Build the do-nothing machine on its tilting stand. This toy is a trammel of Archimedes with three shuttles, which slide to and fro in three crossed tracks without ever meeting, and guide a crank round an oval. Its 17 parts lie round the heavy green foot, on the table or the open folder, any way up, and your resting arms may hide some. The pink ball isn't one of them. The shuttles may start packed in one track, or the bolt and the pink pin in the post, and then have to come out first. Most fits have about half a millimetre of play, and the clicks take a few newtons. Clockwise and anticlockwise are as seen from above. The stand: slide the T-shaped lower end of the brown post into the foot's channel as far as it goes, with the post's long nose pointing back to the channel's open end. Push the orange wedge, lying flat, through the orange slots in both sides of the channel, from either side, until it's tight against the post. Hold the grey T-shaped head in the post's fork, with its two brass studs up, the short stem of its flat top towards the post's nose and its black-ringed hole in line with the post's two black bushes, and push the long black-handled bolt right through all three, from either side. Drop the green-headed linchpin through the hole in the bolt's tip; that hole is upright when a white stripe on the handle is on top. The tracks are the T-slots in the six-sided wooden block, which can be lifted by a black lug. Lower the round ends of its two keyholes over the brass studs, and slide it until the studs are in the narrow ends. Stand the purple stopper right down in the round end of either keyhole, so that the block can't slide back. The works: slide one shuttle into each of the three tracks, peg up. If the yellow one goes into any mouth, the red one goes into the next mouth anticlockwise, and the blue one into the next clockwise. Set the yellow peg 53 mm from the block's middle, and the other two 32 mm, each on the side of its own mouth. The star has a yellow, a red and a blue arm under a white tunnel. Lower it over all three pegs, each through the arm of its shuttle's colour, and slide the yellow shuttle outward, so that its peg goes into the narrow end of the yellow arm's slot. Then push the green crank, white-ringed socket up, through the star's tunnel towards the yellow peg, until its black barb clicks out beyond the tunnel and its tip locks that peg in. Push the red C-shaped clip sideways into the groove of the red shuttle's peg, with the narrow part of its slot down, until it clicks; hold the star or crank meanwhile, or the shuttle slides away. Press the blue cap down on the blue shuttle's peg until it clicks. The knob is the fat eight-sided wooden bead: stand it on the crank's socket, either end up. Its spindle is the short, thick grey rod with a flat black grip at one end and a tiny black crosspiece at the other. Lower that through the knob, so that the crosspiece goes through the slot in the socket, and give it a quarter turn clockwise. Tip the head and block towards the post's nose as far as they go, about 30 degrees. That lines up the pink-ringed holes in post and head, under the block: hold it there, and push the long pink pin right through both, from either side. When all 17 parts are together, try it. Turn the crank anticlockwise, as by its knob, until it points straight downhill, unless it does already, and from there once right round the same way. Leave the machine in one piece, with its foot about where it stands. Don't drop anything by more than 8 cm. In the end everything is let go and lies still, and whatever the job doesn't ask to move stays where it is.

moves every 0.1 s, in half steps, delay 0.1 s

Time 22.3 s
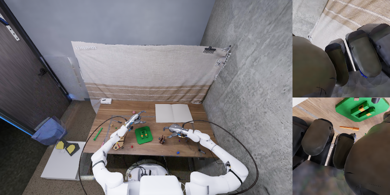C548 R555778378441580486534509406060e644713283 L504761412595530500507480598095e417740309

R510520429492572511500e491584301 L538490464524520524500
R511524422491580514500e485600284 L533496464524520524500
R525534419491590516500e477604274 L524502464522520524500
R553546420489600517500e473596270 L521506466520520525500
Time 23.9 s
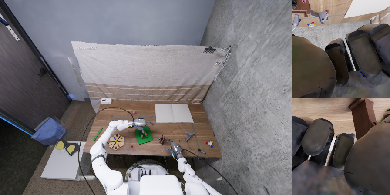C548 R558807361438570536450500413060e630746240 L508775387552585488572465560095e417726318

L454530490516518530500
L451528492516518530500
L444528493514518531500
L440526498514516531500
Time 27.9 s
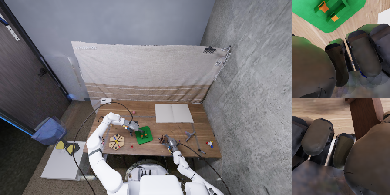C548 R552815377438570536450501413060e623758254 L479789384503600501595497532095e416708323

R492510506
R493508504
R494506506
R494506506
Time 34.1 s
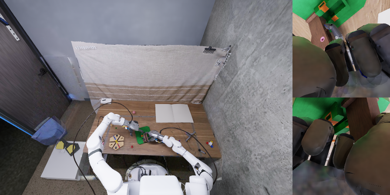C548 R504813381430569480529501404041e612758293 L479789384503600501595497532095e416708323

R498502513
R498502513
R498502513
R496502514
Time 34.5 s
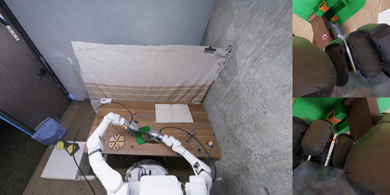C548 R503813383431569479529501404041e611758295 L479789384503600501595497532095e416708323

R495502516
R494502519
R498502508
hold
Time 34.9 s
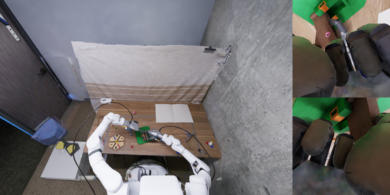C548 R502813386430569480528501404041e609758297 L479789384503600501595497532095e416708323

hold
hold
R498504510
R494504519
R493502522
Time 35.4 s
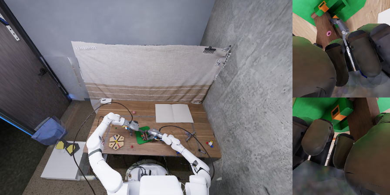C548 R502813388430569480528501404041e608758298 L479789384503600501595497532095e416708323

R498502513
R498502510
R497504511
R496504514501500502490
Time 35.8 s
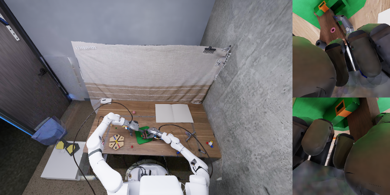C548 R501813390430569480528501404041e606758300 L479789384503600501595497532095e416708323

R496504514
R498504513
R499504507
hold
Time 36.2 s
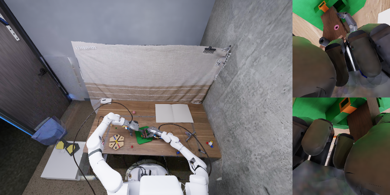C548 R500813393430568480528502404041e605757302 L479789384503600501595497532095e416708323

hold
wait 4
R497502511
R493502522
R493502522
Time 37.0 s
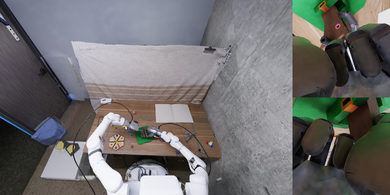C548 R500813395430568480528502404041e603757303 L479789384503600501595497532095e416708323

R494502519
R495502516
R495502516
R498502508
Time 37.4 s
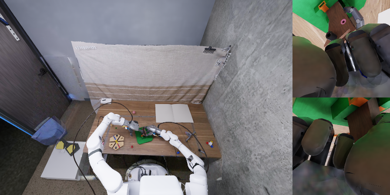C548 R499813398430568480528502404041e601756306 L479789384503600501595497532095e416708323

R497502506
R498502508
R498502508
R498502505
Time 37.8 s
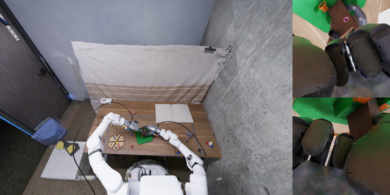C548 R498813400430568480528502404041e599756308 L479789384503600501595497532095e416708323

R498502505
R498502505
R498502505
R498502505
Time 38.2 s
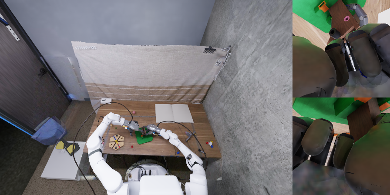C548 R498813400430568480529502404041e599756308 L479789384503600501595497532095e416708323

R498502505
R498502505
R498502505
R498502505
R498502505
R500502504
R500502504
R500502504
R500502504
R500502504
R500502504
R500502504500502500521
R500502504500502500521
R500502504500502500518
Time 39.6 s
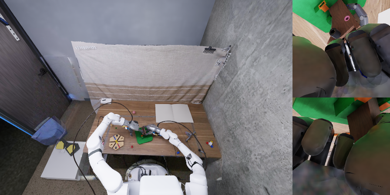C548 R499814400430569480528501404054e599756308 L479789384503600501595497532095e416708323

R496494500
R498494501
R498496501
hold
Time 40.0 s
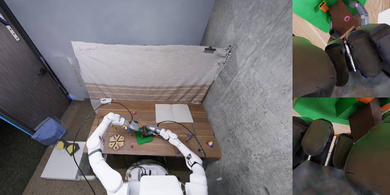C548 R498814401430568480528501404056e599754310 L479789384503600501595497532095e416708323

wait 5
Re516480517
Re529458532
R508506498e532444544
R510504502e527438547
R510500506e522432550
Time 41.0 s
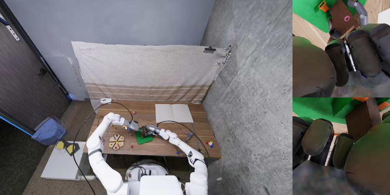C548 R496814399430568479530501404056e602749314 L479789384503600501595497532095e416708323

R513498511e516440543
R515500510
R518504508
R514504506
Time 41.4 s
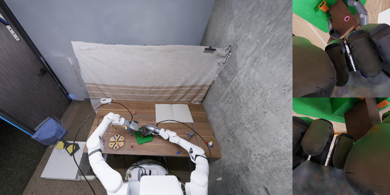C548 R497813400430568480530502405056e604743319 L479789384503600501595497532095e416708323

R510504502
R504504500
R504504498
hold
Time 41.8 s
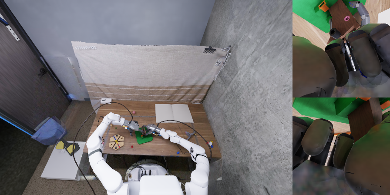C548 R498813401430568480529502404056e604741320 L479789384503600501595497532095e416708323

hold
hold
hold
R516486505 L494504506500488500463
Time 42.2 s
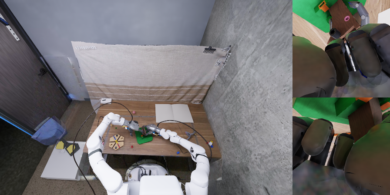C548 R498813400430568480528502404056e606740320 L479789384503600501595497532095e415709321

R532470508 L488510511499478498463
R547456507501500497537 L479520511498470496486
R549450503503502496537 L478524510497466495500
R552446491507502492518 L480524509497468495500
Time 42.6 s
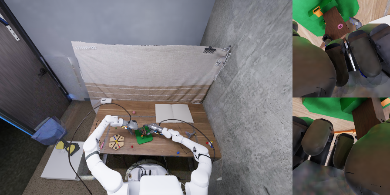C548 R505807401430569480528501404090e612736318 L476790388506600501586494551056e410710316

R554448478510502488500 L482524505498472496500
R546452476509502491500 L488518502498476496500
R543454470510504488500 L488516502498476496500
R543454461512504484500 L488518507498476496500
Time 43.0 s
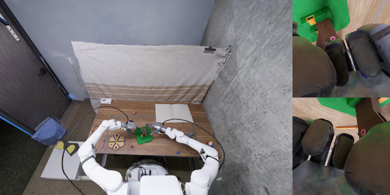C548 R514798396436576486526505404092e624730312 L473793391508600502574492566056e404712309

R536452458512504484500 L488518504498478496500
R527458449515504481500 L487518505497474495500
R520460440518504479500 L486520508497470495500
R508468443514502484500 L488518502496478497500
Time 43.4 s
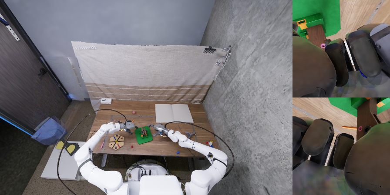C548 R520790388447585498524513404092e632724305 L470795394511599504560490580056e400713303

R494482438513504482500 L489518501496478497500
R483492430516506475500 L487518509497470495500
R473496433511502483500 L488518504498476496500
R457508437508502489500 L493518499498480496500
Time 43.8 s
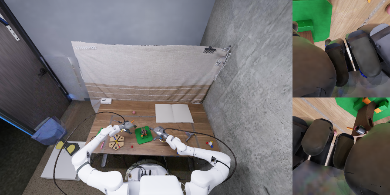C548 R519786377460591510523520405092e633726303 L467798396513599505545490589056e398714298

R451518442512504484500 L491514505499476494500
R441522432506500486500 L488516504498476496500
R433530434503500489500 L490518503498478496500
R433532447507502487500 L494516506497476495500
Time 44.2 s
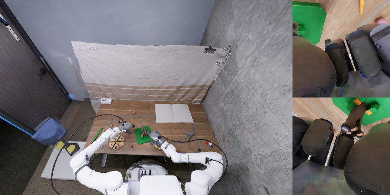C548 R513788370471593521521528406092e624735307 L465800398515599507529489595056e396715294

R430540445503500489500 L489516506497476495500
R426542446503498489500 L488518507497474495500
R429542456506500490500e412566506 L487520509497468495500
R444534464502498495500e441558486 L493516504498478496500
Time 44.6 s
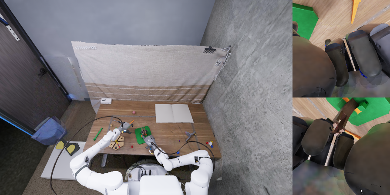C548 R501794363480594528522532408092e611744312 L462803401517598509508489599056e396716293

R472524474 L495518503498478496500
R494506492 L488518511499468494500
L488522511498464492500
Re501518481 L494524510498464492500
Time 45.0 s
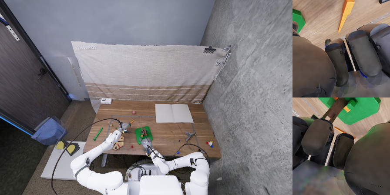C548 R498797360480594526523531408092e605750311 L458806404518598512487490599056e397719293

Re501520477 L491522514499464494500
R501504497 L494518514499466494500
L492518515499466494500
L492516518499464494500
